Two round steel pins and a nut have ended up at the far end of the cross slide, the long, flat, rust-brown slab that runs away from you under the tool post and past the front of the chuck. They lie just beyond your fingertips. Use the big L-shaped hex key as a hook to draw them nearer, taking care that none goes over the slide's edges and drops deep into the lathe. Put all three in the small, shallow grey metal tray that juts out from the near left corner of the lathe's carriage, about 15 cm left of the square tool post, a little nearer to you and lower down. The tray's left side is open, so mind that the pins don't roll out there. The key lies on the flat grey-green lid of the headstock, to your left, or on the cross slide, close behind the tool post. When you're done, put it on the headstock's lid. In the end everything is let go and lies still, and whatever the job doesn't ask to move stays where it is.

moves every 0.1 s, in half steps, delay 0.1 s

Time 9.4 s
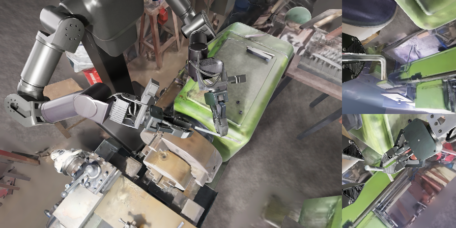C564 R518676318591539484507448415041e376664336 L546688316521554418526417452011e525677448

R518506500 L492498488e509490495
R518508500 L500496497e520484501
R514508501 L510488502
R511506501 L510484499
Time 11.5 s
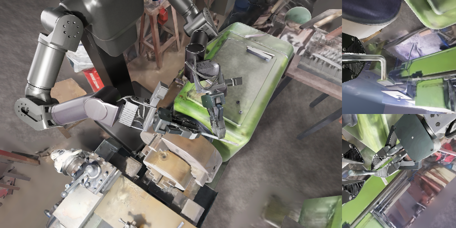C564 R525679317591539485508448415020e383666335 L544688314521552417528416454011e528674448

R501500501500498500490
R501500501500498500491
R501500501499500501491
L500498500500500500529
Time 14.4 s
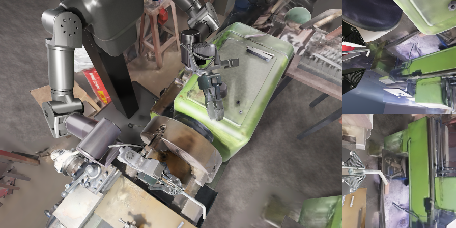C564 R508704268569562463449505414010e400677339 L541679329521552417528416454039e533674457

R487554461521524500491
R488556465521524500491
R488560468520524501491
R489560470520524501491
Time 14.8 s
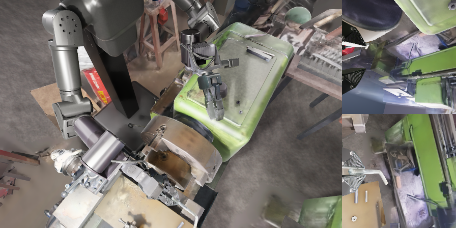C564 R504716260561569461435516426010e409678340 L541678329521552417528415454039e533674457

R492562473521522500491
R492562475521522500491
R491558478518522502491
R497548484514520501491
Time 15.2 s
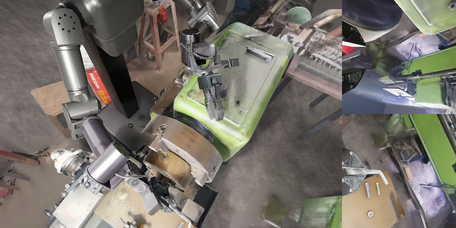C564 R502730254553575461423524441010e416677340 L541678329521552417528415454039e533674457

R501538489513514499491
R500522494507508499491
R499516496506506500491
R499518496507508499491
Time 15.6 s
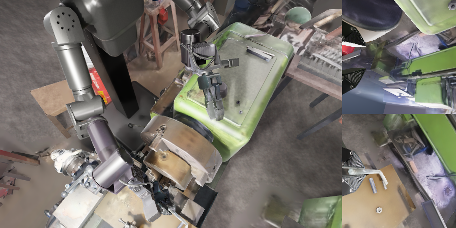C564 R501737252549578462418527450010e422675340 L541678329521552417528415454039e533674457

R499520496507508499491
R500516497504506499491
R500514497503504500491
R500512497503504500491
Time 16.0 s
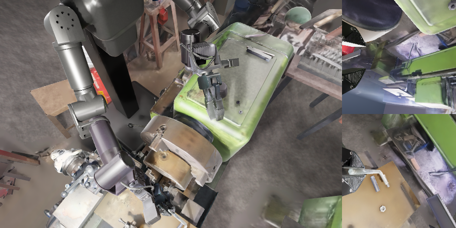C564 R501740251547579462416529455010e424674339 L541678329521552417528415454039e533674457

R500510497503504500491
R501510499504504499491
R499510499504504499491
R499506499 Le507492499
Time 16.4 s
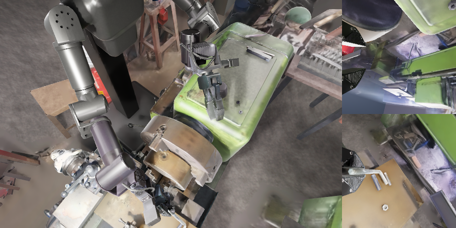C564 R500743250546580463414530458010e425673339 L541678329521552417528415454039e533674457

R500502500 Le507492499
hold
hold
hold
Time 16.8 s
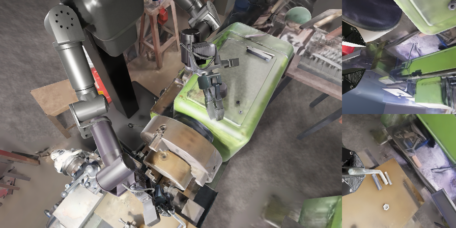C564 R500743250546581463414530459010e426673339 L541678329521552417528416454039e534673457

hold
R504512502500504500491
R507524502500506497491
R504532507
R495532507
R488520511
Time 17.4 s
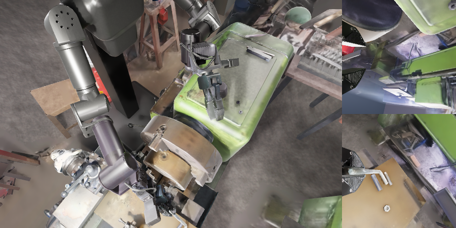C564 R501747250546580461413532461010e426674340 L541678329521552417528416454039e534673457

R484510515
R473504521501496501491
R465502523501494501491
R447500528501492504491
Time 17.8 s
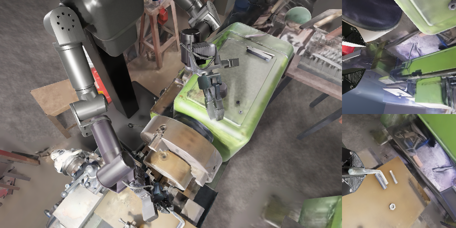C564 R498748253547580463414531460010e422677342 L541678329521552417528416454039e534673457

R436500536502492506491
R430500536504492507491
R430500536504490507491e437516508
R430496533504492507491
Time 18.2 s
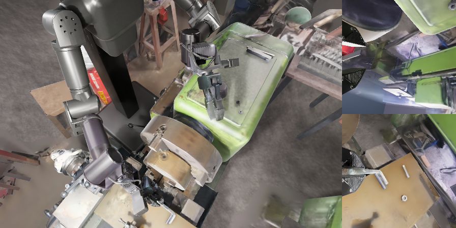C564 R487747261546582468416530455010e413682345 L541678329521552417528416454039e534673457

R427500533502492509491
R433500536504494507491
R431498537504496507491
R433496536505498509491
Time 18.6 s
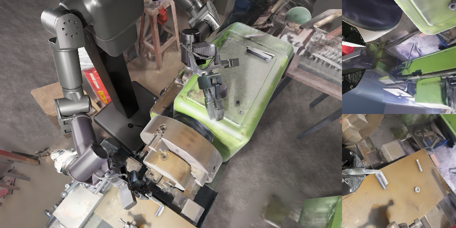C564 R474746268544586472417527452010e403684347 L541678329521552417528416454039e534673457

R433494536506500510491e457502509
R436492536508500512491e463500506
R429496534508500515491
R446494529506500510491
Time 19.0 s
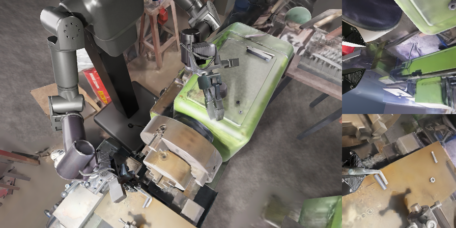C564 R461745276538590477415523452010e395685349 L541678329521552417528416454039e534673457

R452498521504500507491
R461504519
R469504517
R485490508e466488498
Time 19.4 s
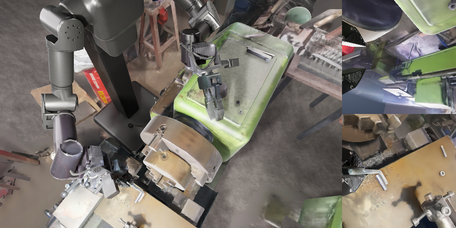C564 R454744280534592479414522453010e389684350 L541678329521552417528416454039e534673457

R497478500497500500491e471484491
R515482481492500494491
R537486472490500485491
R546494467490500485491
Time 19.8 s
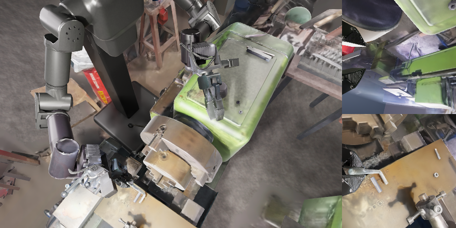C564 R456740278539589476415524453010e384682349 L541678329521552417528416454039e534673457

R547506466491500487491e487482485
R552512468492500488491e497482481
R543516467493500493491
R550514469496500493491
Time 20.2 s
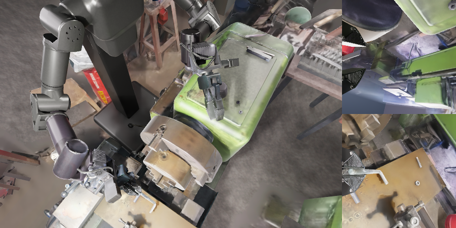C564 R466740270547583469417529452010e384680347 L541678329521552417528416454039e534673457

R553508463495500491491
R557508465494500490491
R556512466495500491491
R556512466495500491491
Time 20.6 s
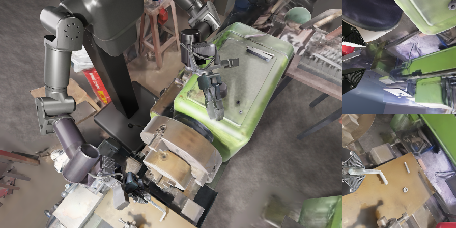C564 R477742262552578465419532451010e390680344 L541678329521552417528416454039e534673457

R556508464494500490491
R556510466494500490491
R554512468495500491491
R534508481
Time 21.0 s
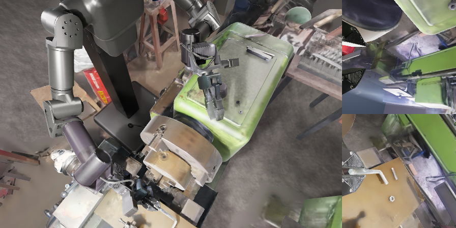C564 R487744255558572462421536449010e398679341 L541678329521552417528416454039e534673457

R529504482499500496491
R533504476496502496491
R537506481496502496491
R523504490
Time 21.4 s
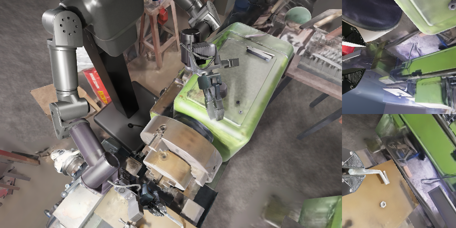C564 R494745250560569459422537449010e405677339 L541678329521552417528416454039e534673457

R516504491500500497491
R516502488497500497491
R518502490
R515502492500498497491
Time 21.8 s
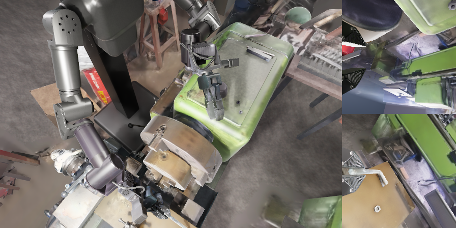C564 R497746248561568458423538449010e410676338 L541678329521552417528416454039e534673457

R513502494
R512502492499500499491
R513502494
R512502495499500499491
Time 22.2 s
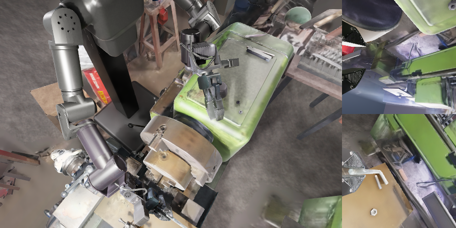C564 R500746246562566458424539448010e413675337 L541678329521552417528416454039e534673457

R509500495
R504502499
hold
hold
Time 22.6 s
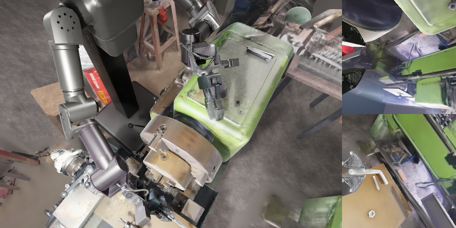C564 R501747245562566458424539448010e415674337 L541678329521552417528416454039e534673457

hold
R503522500497500497491
R506544500496500496491
R501550507
R497534505500500497491
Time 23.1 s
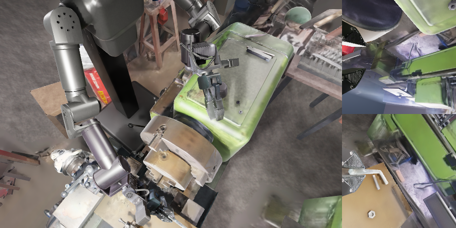C564 R502752245564564457425540447010e417674338 L541678329521552417528416454039e534673457

R491512502
R482508510
R474500515504500504491
R465496518505500509491
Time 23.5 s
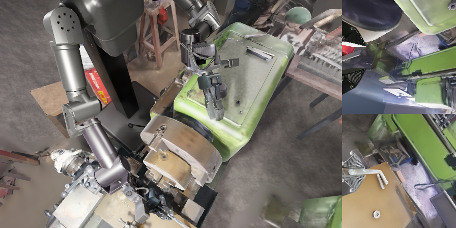C564 R500754247564563457425541447010e416676339 L541678329521552417528416454039e534673457

R452490527506500510491
R443488535508500512491
R436488536506500513491
R437488537508500512491
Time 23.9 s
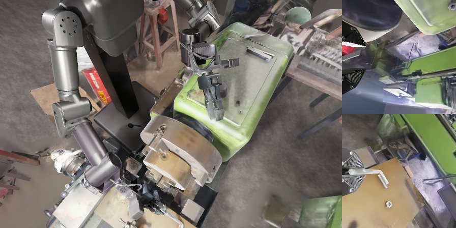C564 R491752253559570460422537450010e404679341 L541678329521552417528416454039e534673457

R438490539506500510491
R437490537506500510491
R435492539506500510491
R436492536505500512491e459510523
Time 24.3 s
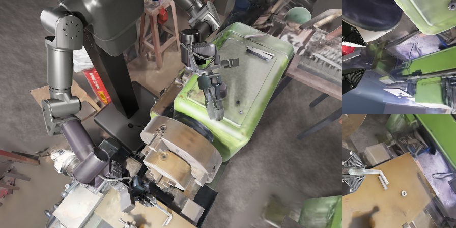C564 R480750261554576464419534452010e393681344 L541678329521552417528416454039e534673457

R437490537506500513491e468508521
R441488539511500512491
R441488539511500512491
R437488535508500515491
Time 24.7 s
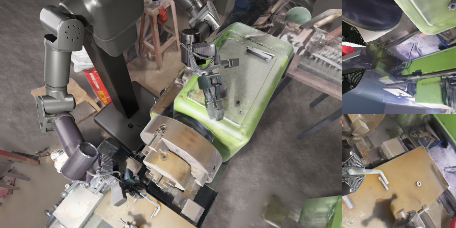C564 R468748269547583469417530454010e387682347 L541678329521552417528416454039e534673457

R449490530506500510491
R458492522504500507491
R468496518
R474500515
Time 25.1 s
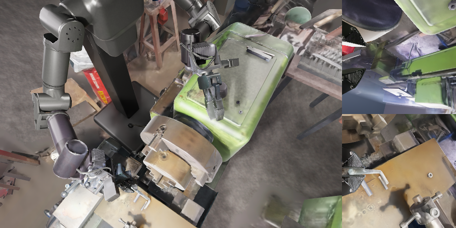C564 R459746274541587473415526455010e382682349 L541678329521552417528416454039e534673457

R488490508e476488497
R501478499e484482488
R516472473496508498491
R532472455496516496491
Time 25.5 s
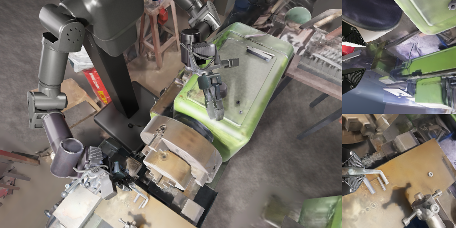C564 R457743274540587472414525456010e380680349 L541678329521552417528416454039e534673457

R548482452496518493491
R553492448495518491491
R554502452496518493491
R552502454496518496491
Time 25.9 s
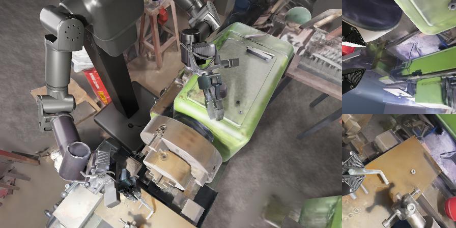C564 R466740264540584463410528467010e389682347 L541678329521552417528416454039e534673457

R554500452496516496491
R554500452496516496491
R554500452496516496491
R554500452497516497491
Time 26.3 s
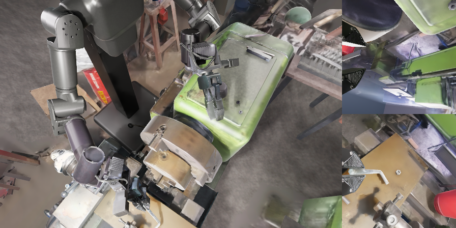C564 R475741253537582456407529477010e400682344 L541678329521552417528416454039e534673457

R534500472500510497491
R533498476500508497491
R529502469499510499491
R537498472497508497491
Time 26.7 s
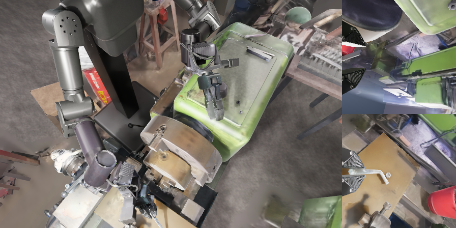C564 R482742246534581452406530485010e409680342 L541678329521552417528416454039e534673457

R521498484
R516500488500504500491
R515502484500506500491
R519498486
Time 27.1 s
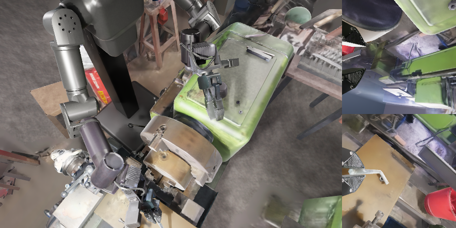C564 R486742242532580449406531489010e415677340 L541678329521552417528416454039e534673457

R513498488499504499491
R509498489
R510502494500502500491
R510500491500504500491
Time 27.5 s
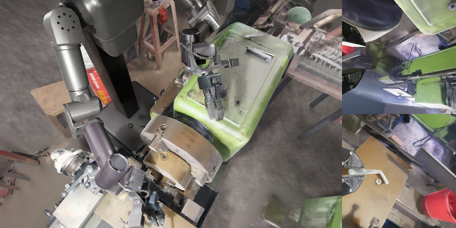C564 R489742240532579448406532491010e418675339 L541678329521552417528416454039e534673457

R512500492
R510500494
R504500496
hold
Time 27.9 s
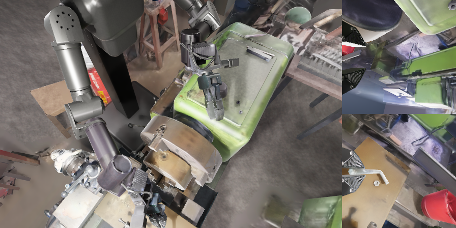C564 R491742238531579448406532493010e421673338 L541678329521552417528416454039e534673457

hold
hold
R500520500
R500542500499500499491
R498542504
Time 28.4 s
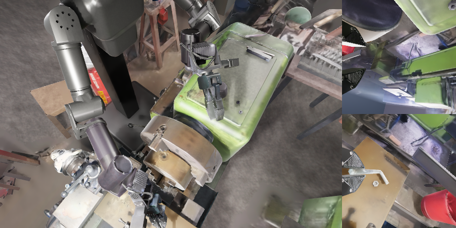C564 R491744238531579447406533493010e422673338 L541678329521552417528416454039e534673457

R497530505
R492514509497500500491
R489506518
R480508531500496500491
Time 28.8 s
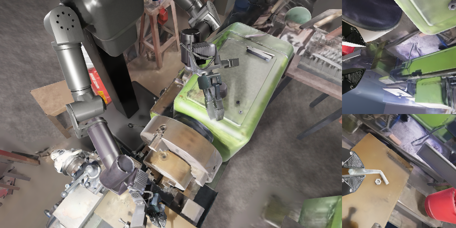C564 R490749239532578446406533492010e421675339 L541678329521552417528416454039e534673457

R474508540
R463506543500496500491
R459506550500494500491
R453506550500494503491
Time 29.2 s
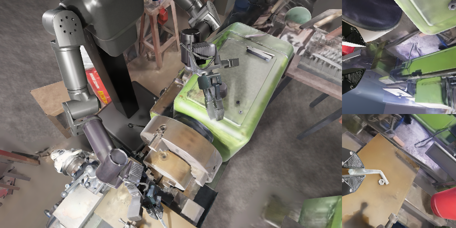C564 R486749247534578447406533489010e412682345 L541678329521552417528416454039e534673457

R453504550500494503491
R456502553
R456502553501500501491
R458502556504500502491
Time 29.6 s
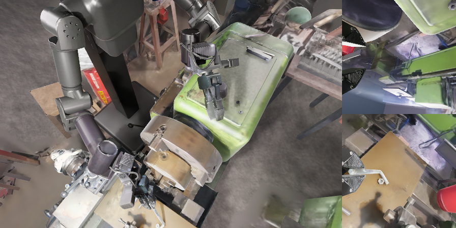C564 R478749257535578448406532486010e401688353 L541678329521552417528416454039e534673457

R461502556
R465502547503500503491e472518544
R468504545e478516538
R475500533
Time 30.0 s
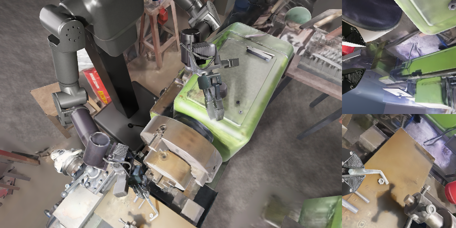C564 R472749267534580450406531487010e394692361 L541678329521552417528416454039e534673457

R479502524
R492488509
R502476496
R504448496497498500491
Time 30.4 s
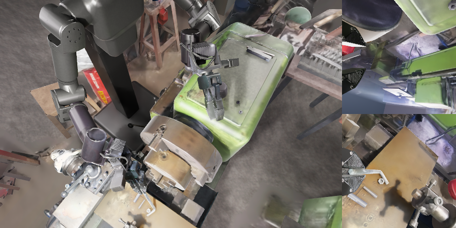C564 R469748271533580451406531487010e392693364 L541678329521552417528416454039e534673457

R503426500493496501491
R500440500490496501491
R498444510481490503491 L482498495501506492500
R496442525473486505491 L465494488500514484500
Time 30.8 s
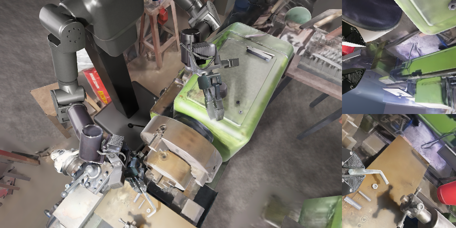C564 R470736271534578447406530482010e391693364 L540678328521552417527415454039e534673457

R499456523480488504491 L469496490498512489500
R497460527480488504491 L474494491497512487500
R496446528471486507491 L462494488498516483500
R498458525480490504491 L469498490499512487500
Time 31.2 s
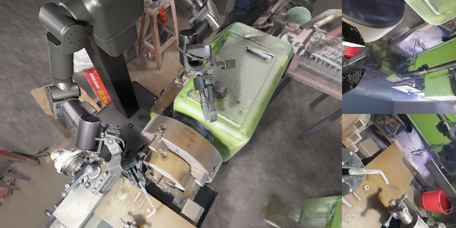C564 R470725275537568437407522470010e383692368 L534677326518548414514413454039e534672457

R500462530479488503491 L471494488499510487500
R498446531471486504491 L464494487498514483500
R499462533481490503491 L469494490498512489500
R499462533479490503491 L469494490497512487500
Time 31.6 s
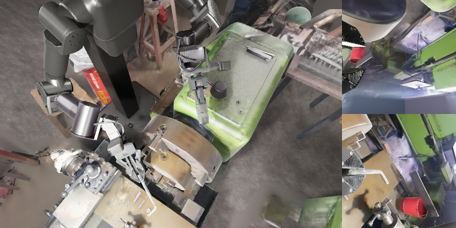C564 R470715280541558429410515459010e375691372 L528676324516546412501411454039e535671457

R501448537470486502491 L461492486497516481500
R501464534480488502491 L468498491499512487500
R502468536480490502491 L472494490499512487500
R503452540470488502491 L461492486498516483500
